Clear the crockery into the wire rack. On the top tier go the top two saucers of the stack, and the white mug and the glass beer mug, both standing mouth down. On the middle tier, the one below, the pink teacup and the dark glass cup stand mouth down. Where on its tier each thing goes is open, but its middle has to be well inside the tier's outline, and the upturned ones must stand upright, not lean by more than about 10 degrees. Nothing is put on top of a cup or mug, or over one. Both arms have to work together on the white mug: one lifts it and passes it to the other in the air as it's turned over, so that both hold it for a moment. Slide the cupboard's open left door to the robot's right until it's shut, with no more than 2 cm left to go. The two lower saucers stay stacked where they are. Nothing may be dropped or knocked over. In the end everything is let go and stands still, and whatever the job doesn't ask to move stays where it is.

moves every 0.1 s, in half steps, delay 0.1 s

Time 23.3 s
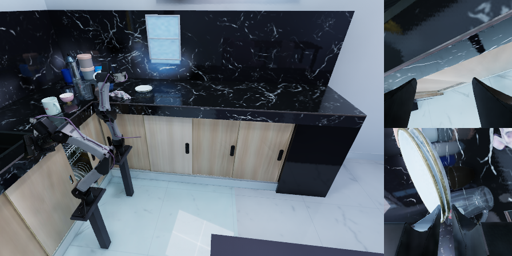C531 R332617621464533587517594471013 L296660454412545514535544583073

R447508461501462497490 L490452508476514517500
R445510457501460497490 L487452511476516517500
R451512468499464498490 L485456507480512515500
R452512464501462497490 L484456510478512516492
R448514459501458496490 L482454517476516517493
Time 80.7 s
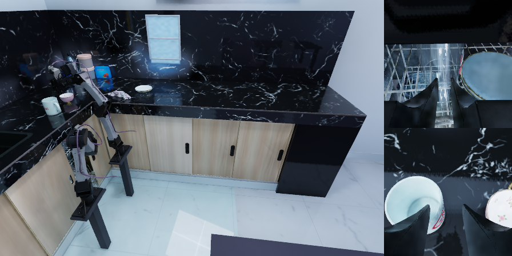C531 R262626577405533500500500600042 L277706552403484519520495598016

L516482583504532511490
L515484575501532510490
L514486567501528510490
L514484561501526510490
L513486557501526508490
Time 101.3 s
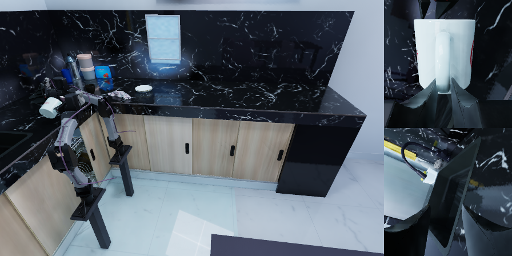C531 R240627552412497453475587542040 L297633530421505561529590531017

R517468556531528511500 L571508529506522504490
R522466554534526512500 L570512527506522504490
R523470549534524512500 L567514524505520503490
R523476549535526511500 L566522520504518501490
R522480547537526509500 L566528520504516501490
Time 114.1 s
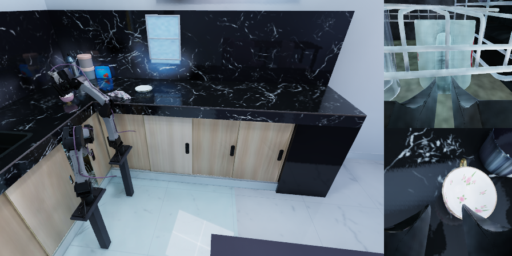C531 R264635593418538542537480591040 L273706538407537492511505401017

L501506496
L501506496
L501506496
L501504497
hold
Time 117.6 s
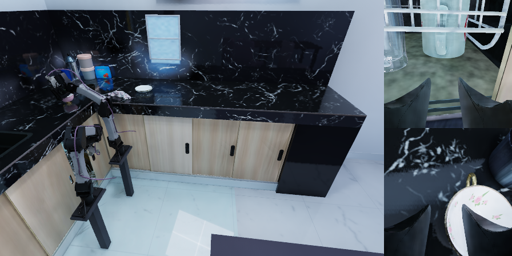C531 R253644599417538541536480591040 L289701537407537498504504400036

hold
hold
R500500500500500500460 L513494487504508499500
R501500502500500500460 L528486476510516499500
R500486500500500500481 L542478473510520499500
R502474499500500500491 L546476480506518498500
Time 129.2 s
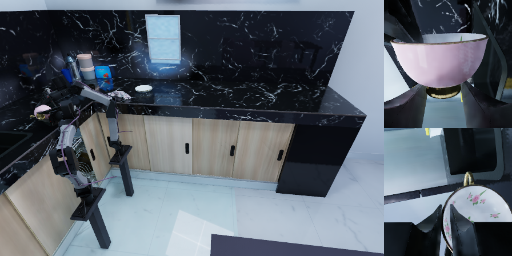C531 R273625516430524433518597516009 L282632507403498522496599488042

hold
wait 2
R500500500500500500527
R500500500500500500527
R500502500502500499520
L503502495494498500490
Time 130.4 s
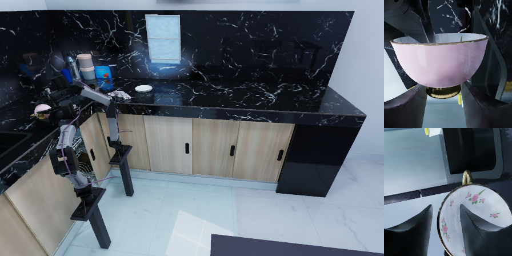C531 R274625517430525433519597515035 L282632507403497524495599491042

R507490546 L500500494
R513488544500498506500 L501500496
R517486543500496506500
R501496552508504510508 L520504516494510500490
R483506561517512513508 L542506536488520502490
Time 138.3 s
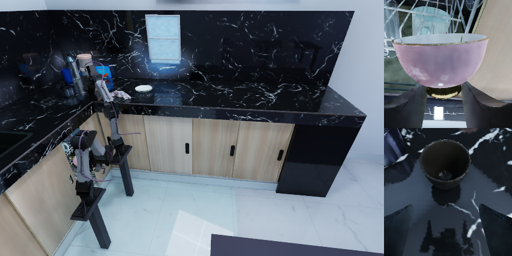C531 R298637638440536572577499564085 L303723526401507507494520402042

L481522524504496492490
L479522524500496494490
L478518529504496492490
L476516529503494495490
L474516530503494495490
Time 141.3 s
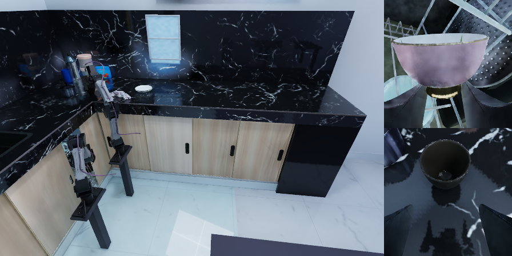C531 R298637638440536572577499564086 L260739532404509473527556421042

L493502522525502511490
L489506525523504507490
L484506529523508505490
L480508534527512506490
L477510537529516505490
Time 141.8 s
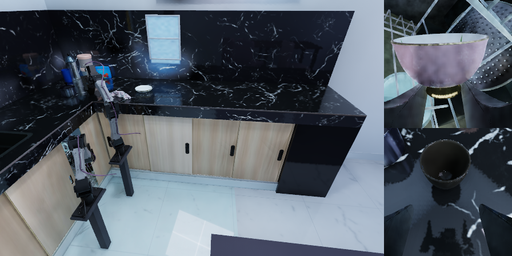C531 R298637638440536572577499564086 L259739533404506474523569431042

L474516543524520502490
L474520547521522499490
L473526545514522497490
L472528543511522496490
L472530541506522494490
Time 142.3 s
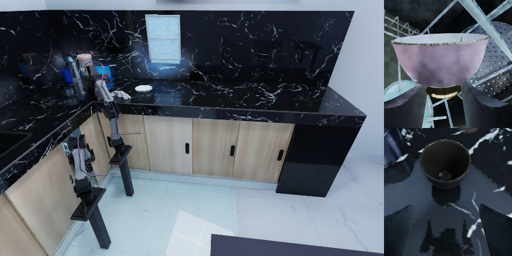C531 R298637638440536572577499564086 L256741536402508481518574435042

L474528541504522492490
L479520539504520494490
L481520538502518493490
L483520537500518494490
L483518537500518494490
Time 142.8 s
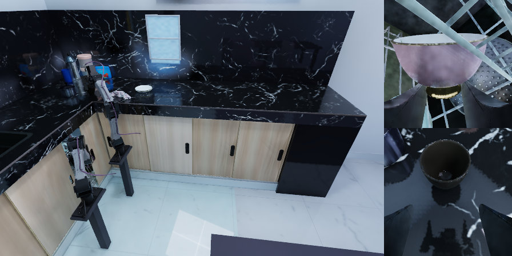C531 R298637638440536572577499564086 L253745539401511488516572433042

L486518539499518492490
L486518541497520492490
L487518542497520492490
L489514537498516494490
L492512532501514496490
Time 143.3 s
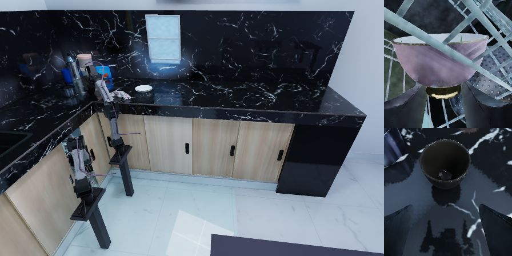C531 R298637638440536572577499564086 L252747541401515494515570430042

L493510530501512497490
L494510527501510497490
L494510525501508497490
L496508525501508497490
L496506520501508497490
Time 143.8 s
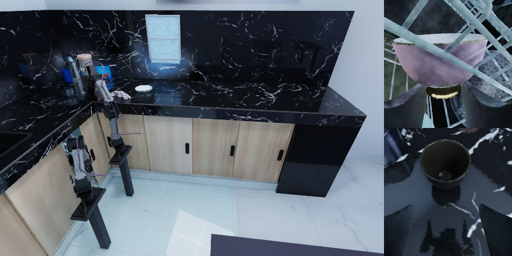C531 R298637638440536572577499564086 L251748543401516497514569429042

L498502513
L499500511
L500500506
hold
hold
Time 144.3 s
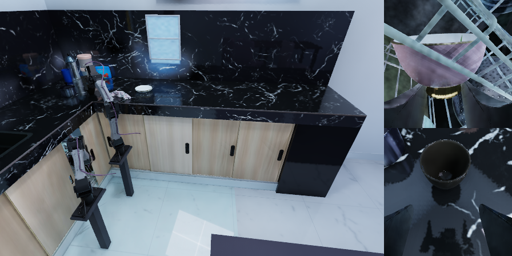C531 R298637638440536572577499564086 L250748545401517499512570429042

hold
R487502513 L501500497500498500516
R475506527 L501500497500498500516
R467510539 L499498498501498502514
R465510539 L501500496
R468504536 L501502496
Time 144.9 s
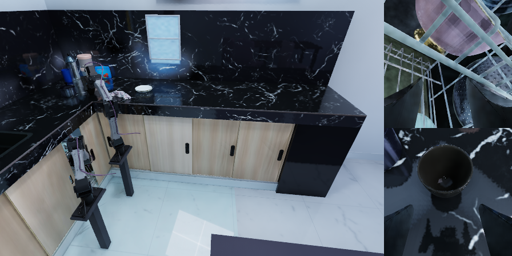C531 R294640643441537571577499564086 L250748545401517499512570429057

R470496536 L501502496
R472494535 L505502484496494499491
R470496536 L509500471489490498491
R474494530 L514500459484486497495
R481490524 L517498452480484498500
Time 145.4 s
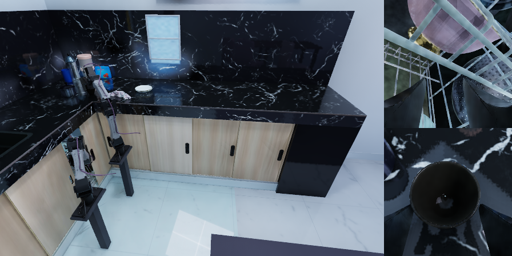C531 R287645651441538571577499564086 L251749544402517496515568428049

R486484515 L520490447480482498487
R489480512504498505500 L521482444478482499487
R494478508504500505500 L526470445477484500493
R496478506506500504500 L531454449477484501500
R497478503506500504500 L535448461482488502494
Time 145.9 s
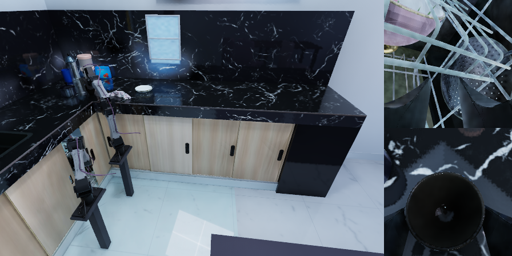C531 R285646654441538571577499564086 L254752534403518483524553419036

R499480503 L540448474484494501494
R500482500 L546452486488500502500
R500482500 L550456491491502503500
R500484500503500501460 L558454495492506503500
R500488500503500501460 L562450496493508504500
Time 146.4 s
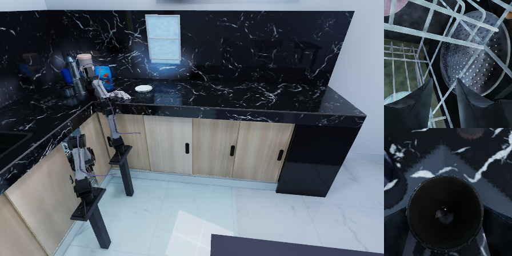C531 R285644654440536572577499564078 L263747530403516480525541412030

R500496500500500500460 L571440499496510506500
R502496499500500500460 L578436499496512508500
R501494497500500500460 L556446496500508506500
R501496497 L556450491500508506500
R499496498 L562448490500510506500
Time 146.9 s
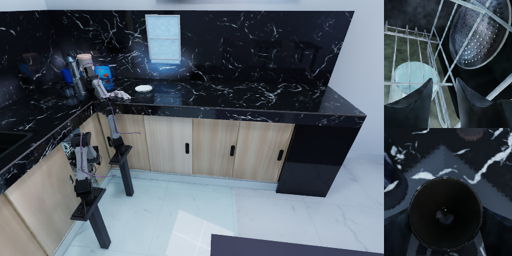C531 R284644654441537572577499564078 L275741532402514487517538409030

R502482499 L569444487500512506500
R501470497503500501490 L571442491503512508500
R506464492506500506490 L568446483503512508500
R509468489510500509490 L564450478503512508500
R512476485509500508490 L552458478502510506500
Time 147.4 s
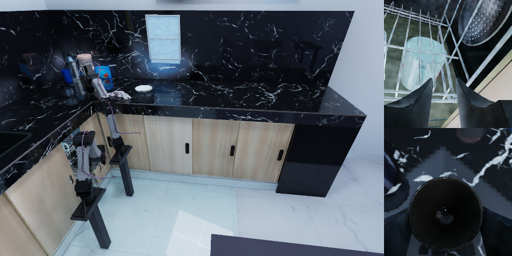C531 R284641654440535572577499564078 L288733532401510497506537407030

R516480480508500506490 L542460480500508506500
R518482477506500506490 L535464480499506504500
R516482480506500506490 L533468480495506504500
R517486482506500504490 L529470480499506504500
R513490483 L525472479501504504500
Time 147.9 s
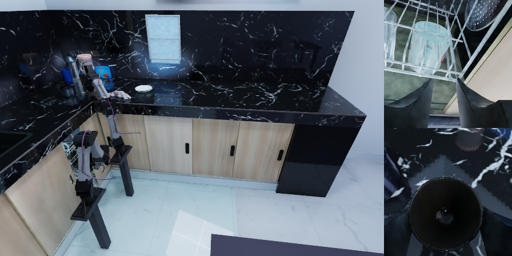C531 R285638653439530573577500564078 L296729531400508504499536407030

R514492485 L521476480
R512492485503500503490 L520476483497504503500
R514490485 L520476483506504504500
R513488483 L519476481503504503500
R513488483 L513480483
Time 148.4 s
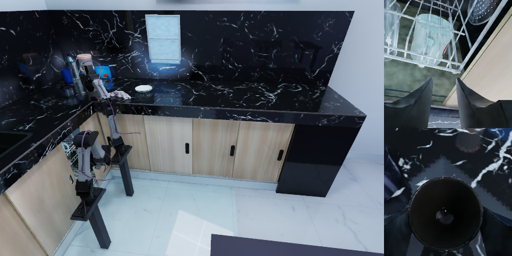C531 R286637653439529574577500564078 L300726530400507507496535407030

R512490485 L508482485
R512490485 L506486485
R512490485 L506486485
R512490485 L506486485
R511494488 L504486486
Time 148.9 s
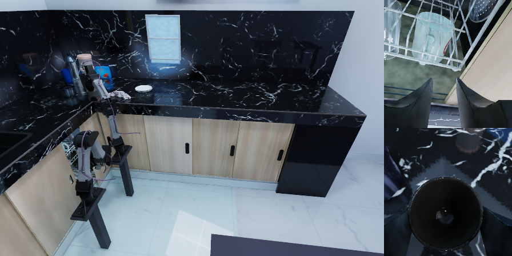C531 R286636652439528574577500564078 L301726530401506508495534406030

R506498492 L502488489
R499504498 L501496491
R497508503 L501498496
R497508505
R497504503
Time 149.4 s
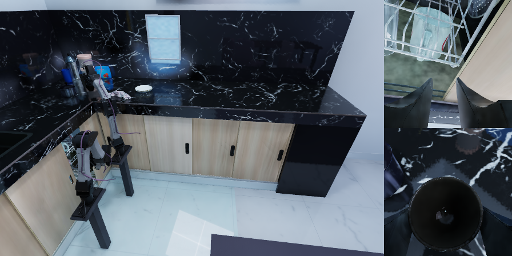C531 R288635650438527574577500564078 L301724528400506508495534406030

hold
hold
hold
R479496482500488506490 L496482493516500497500
R459490459499476511490 L491462486532500493500
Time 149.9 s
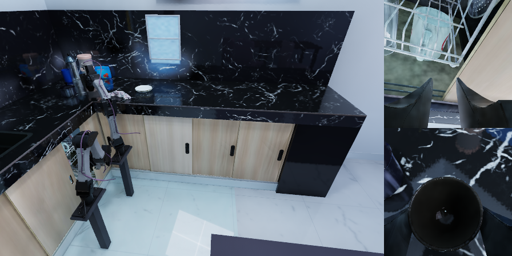C531 R287635650438526574577500564078 L301724528400506508495535406030

R445488438496466514490 L487448481546502493511
R439480419495460516490 L485448480556502490511
R443474412493460517490 L486456484549506488506
R448474410493460517490 L486460484551508487500
R451476411493460517490 L490464489552510485500
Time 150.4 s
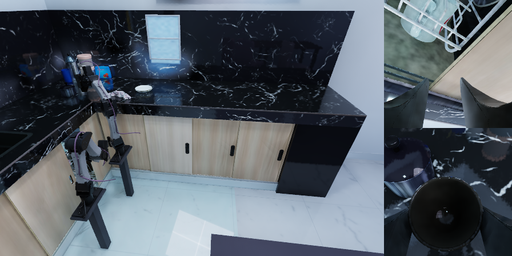C531 R277634641424523561563505577078 L301711524401506510496561421041

R455478412491460516490 L494468494550514485500
R459482410490460514490 L497468499552516485508
R463480409490462514490 L501468504551518483508
R466480406492460513490 L503468509549522483505
R471478402492460513490 L505470513551524483500
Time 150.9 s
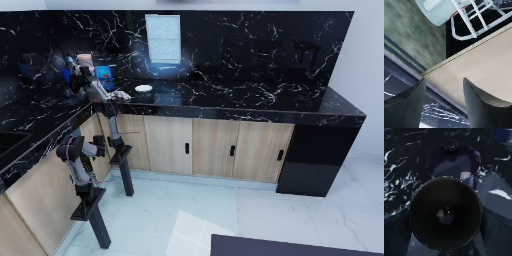C531 R268630625409516538541514590078 L300699520403509521497586449049

R475478401489458512490 L508470518549526483500
R478480398489458512490 L512470521547526482500
R482480396489456510490 L513466525547528482509
R485482393489456510490 L514462529547528484509
R491482391491456510490 L513456532549528483505
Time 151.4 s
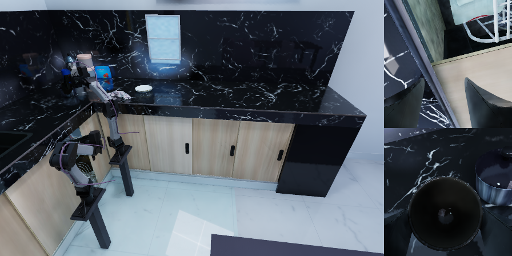C531 R263627610402511517518519596078 L302691520406508533500597476055

R495482392490456508490 L512452534547528484500
R501482392489456506490 L512442536552528485500
R504482395489454506490 L511432539552528485500
R511484395489454506490 L510420541554528484508
R515486396489454506490 L510414541556528485508
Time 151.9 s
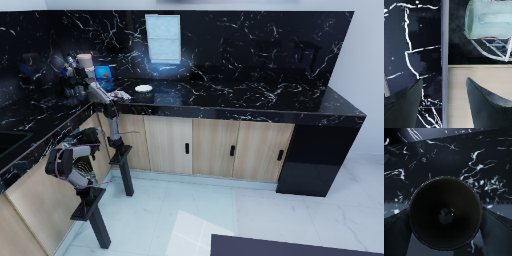C531 R261623592401505490491523597078 L303681522411503546506600506059

R522488396491454503490 L507412540556526485505
R524488397490454501490 L507412540554526486500
R527488400490454501490 L501406540556526485500
R532490401492454501490 L498400539557526487500
R537494403491454499490 L493398541559524486507
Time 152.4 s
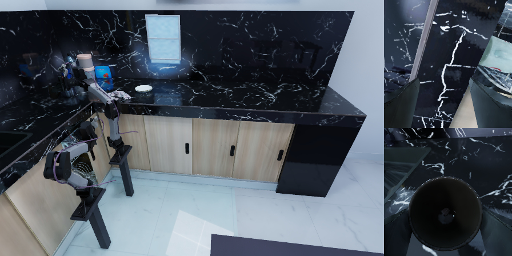C531 R263620574407501463465526590078 L304666525417493556517592536066

R542494406491454499490 L491396541557524487507
R546494411493456498490 L485396543557524487500
R547496414492456496490 L481400549556522490500
R536498439495468497490 L486432545540520493500
R536500444494470496490 L484438546534518495508
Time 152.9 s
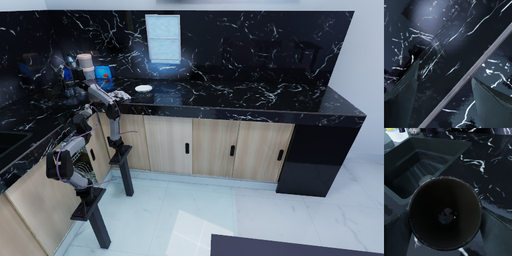C531 R270618558420498440442527577078 L300648529421478557526572565072

R535502448496470495490 L479436543534518495508
R535502448496470495490 L476428540536516494505
R533502455496474495490 L479436537532516495500
R531502462496478495490 L482446534527516497500
R527502468496482495490 L484456533523514499500
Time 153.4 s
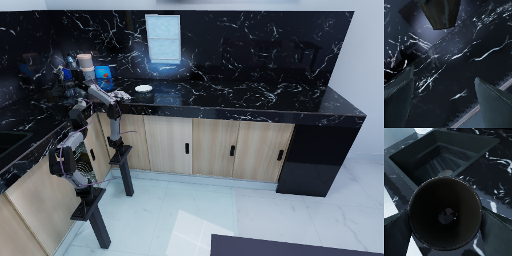C531 R275618550431497428430528566078 L296638532422470555532557576080

R523502473496484495490 L488460532519514500500
R518504477496486495490 L489464529515512501500
R514504480498488494490 L490466527513510502500
R514504480498488494490 L490468527513510502500
R514504480498490494490 L490468527513510500500
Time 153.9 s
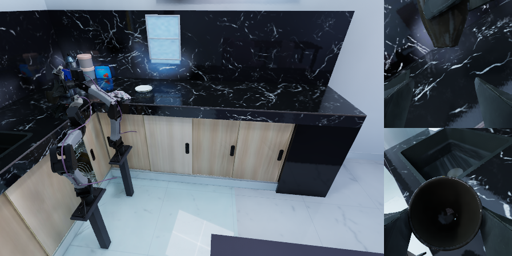C531 R278618546437497423425528560078 L293634533423466554535549580080

R513502483498490494490 L487468525511510501500
R512502485498492494490 L491472524509510501500
R509502489497494497490 L495480523505508503500
R508502491497496497490 L498486524503508503500
R508502491498496494490 L498488524501508502500
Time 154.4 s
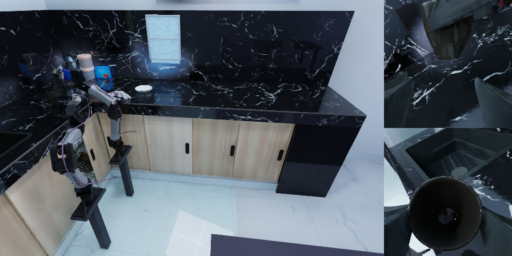C531 R279618545439496421423527558078 L292631534423464553536544582080

R506504492497496492490 L497486522501508504500
R504500494 L497486522501508504500
R501494497 L498490518501506502500
R501496497 L500494513
R499496498 L499496504
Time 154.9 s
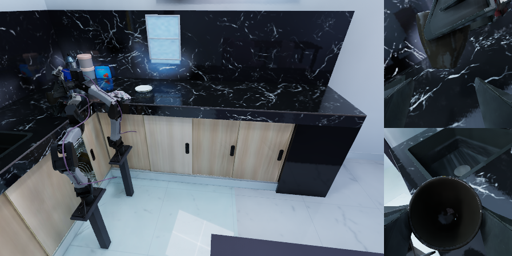C531 R280618544440497420423530556078 L291630536425463555538544582080

R500496500
R498496501
hold
hold
R496502501
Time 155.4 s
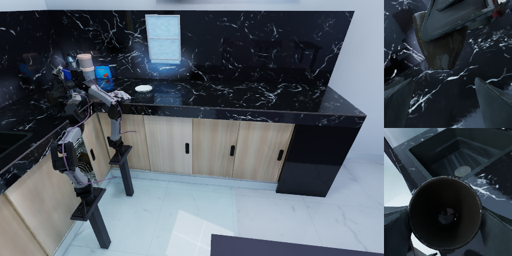C531 R281617543441497420423529556078 L291629537426463555538544581080

R496502501
R496502501
hold
hold
hold
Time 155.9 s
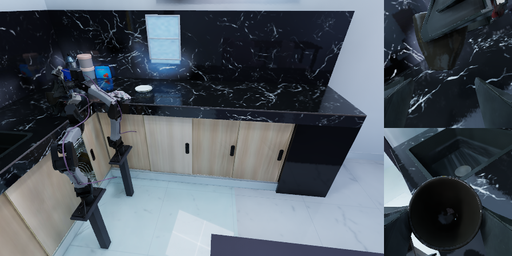C531 R280618544441497420423530556078 L291629537426463555538544581080

hold
L485492507499498496500
L474486515498496494500
L479486512
L481488513503498495500
L480488511502498493500
L479486512502498493500
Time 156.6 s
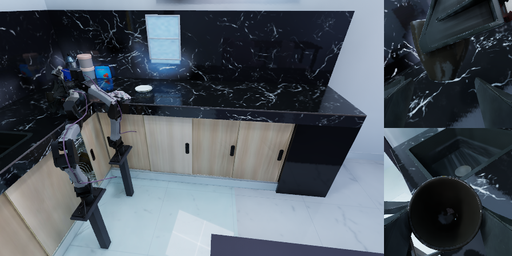C531 R280618543441497420423530556078 L286627540423467554538544581080

L486490509
L490492508
L490494508
L487496511
L491498510
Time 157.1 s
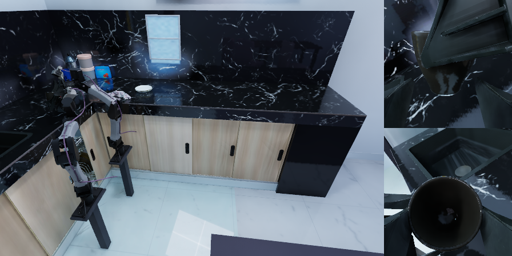C531 R280618543441497420423530556078 L283625541421468552537543582080

L493498511
L495496510
L495494510
L497496510
L501498508
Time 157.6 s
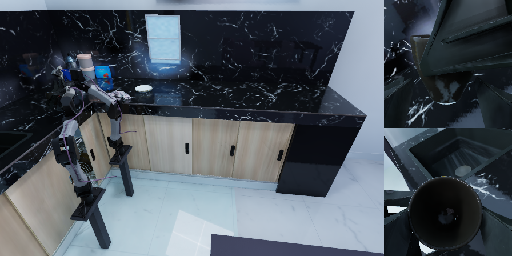C531 R280618543441497420423530556078 L281625542421468552537543582080

L502500506
L502500506
L503500503
L501500504500504500460
L501500504500502500460
L501500502500502500460
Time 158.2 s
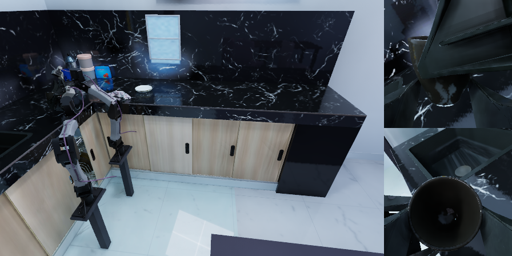C531 R280618543441497419423530556078 L281625543421468553538543582059

L502498499501500502460
L503498501501500502460
L500500500500500500460
hold
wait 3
R501500502500500500514
